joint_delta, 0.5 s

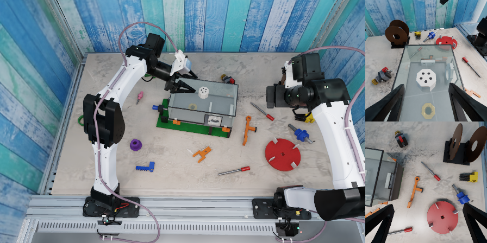R joints 7 73 85 -70 4 6, 297 -277 273, 53 -1 -85, 0 -100 1, 91. L joints -19 120 113 -60 63 67, 385 14 239, -12 -90 -41, -99 14 -1, 57. Camera -177 29 949, 49 2 -87, 2 -100 -2

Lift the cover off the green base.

L495501465545519490499
